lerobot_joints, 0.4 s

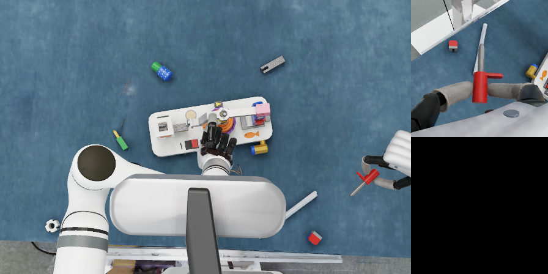R joints 44 -63 -46 -58 -104 107 39, 258 -306 220, -37 54 -75, 67 72 18, 15, tips 0 97 120, -16 112 149, -14 79 81, -30 80 71, -46 83 61. L joints -84 -104 -39 -100 -45 80 -90, 399 27 154, 99 14 -4, -5 5 -100, 10, tips -2 95 116, 20 108 143, 18 80 82, 34 81 71, 54 79 71. Camera 199 41 1120, 15 0 -99, 1 -100 0
{"right_j1.pos": 44.1, "right_j2.pos": -63.2, "right_j3.pos": -46.4, "right_j4.pos": -58.5, "right_j5.pos": -104.4, "right_j6.pos": 107.1, "right_j7.pos": 39.2, "right_grip.pos": 15, "right_thumb_x.pos": -0.4, "right_thumb_y.pos": 96.7, "right_thumb_z.pos": 119.6, "right_index_x.pos": -16.3, "right_index_y.pos": 111.6, "right_index_z.pos": 148.9, "right_middle_x.pos": -13.9, "right_middle_y.pos": 79.2, "right_middle_z.pos": 80.8, "right_ring_x.pos": -30.3, "right_ring_y.pos": 79.7, "right_ring_z.pos": 70.6, "right_little_x.pos": -45.9, "right_little_y.pos": 83.1, "right_little_z.pos": 61.0, "left_j1.pos": -84.1, "left_j2.pos": -103.7, "left_j3.pos": -38.9, "left_j4.pos": -99.6, "left_j5.pos": -44.6, "left_j6.pos": 80.0, "left_j7.pos": -90.1, "left_grip.pos": 10, "left_thumb_x.pos": -2.0, "left_thumb_y.pos": 94.7, "left_thumb_z.pos": 116.2, "left_index_x.pos": 20.5, "left_index_y.pos": 108.0, "left_index_z.pos": 143.2, "left_middle_x.pos": 18.0, "left_middle_y.pos": 79.6, "left_middle_z.pos": 81.5, "left_ring_x.pos": 33.5, "left_ring_y.pos": 80.8, "left_ring_z.pos": 70.6, "left_little_x.pos": 54.3, "left_little_y.pos": 79.0, "left_little_z.pos": 70.8}

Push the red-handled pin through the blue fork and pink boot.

{"right_j1.pos": 44.1, "right_j2.pos": -63.2, "right_j3.pos": -46.4, "right_j4.pos": -58.5, "right_j5.pos": -104.4, "right_j6.pos": 107.1, "right_j7.pos": 39.2, "right_grip.pos": 0, "right_thumb_x.pos": -0.4, "right_thumb_y.pos": 96.5, "right_thumb_z.pos": 120.0, "right_index_x.pos": -16.3, "right_index_y.pos": 110.9, "right_index_z.pos": 148.6, "right_middle_x.pos": -13.9, "right_middle_y.pos": 79.2, "right_middle_z.pos": 80.8, "right_ring_x.pos": -30.3, "right_ring_y.pos": 79.7, "right_ring_z.pos": 70.6, "right_little_x.pos": -45.9, "right_little_y.pos": 83.1, "right_little_z.pos": 61.1, "left_j1.pos": -84.3, "left_j2.pos": -100.7, "left_j3.pos": -41.0, "left_j4.pos": -103.2, "left_j5.pos": -47.2, "left_j6.pos": 82.4, "left_j7.pos": -90.2, "left_grip.pos": 0, "left_thumb_x.pos": -1.9, "left_thumb_y.pos": 94.4, "left_thumb_z.pos": 116.8, "left_index_x.pos": 20.5, "left_index_y.pos": 107.7, "left_index_z.pos": 143.1, "left_middle_x.pos": 18.0, "left_middle_y.pos": 79.6, "left_middle_z.pos": 81.5, "left_ring_x.pos": 33.5, "left_ring_y.pos": 80.8, "left_ring_z.pos": 70.6, "left_little_x.pos": 54.3, "left_little_y.pos": 79.0, "left_little_z.pos": 70.8}
